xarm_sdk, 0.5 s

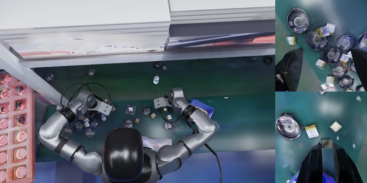R 258 -204 67, -9 4 -100, 99 6 -9, 15. L 254 159 102, -6 -12 -99, -91 41 1, 65. Camera 6 -29 1000, 36 -1 -93, -4 -100 0
right.set_servo_cartesian([258.2, -203.6, 66.9, -174.9, -2.3, 93.3])
right.set_gripper_position(158)
left.set_servo_cartesian([254.1, 159.0, 102.3, 179.6, -7.8, -114.1])
left.set_gripper_position(697)

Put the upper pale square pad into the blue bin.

right.set_servo_cartesian([254.4, -273.3, 88.4, -175.8, -2.4, 83.3])
right.set_gripper_position(101)
left.set_servo_cartesian([254.1, 159.0, 102.3, 179.5, -7.8, -114.1])
left.set_gripper_position(704)
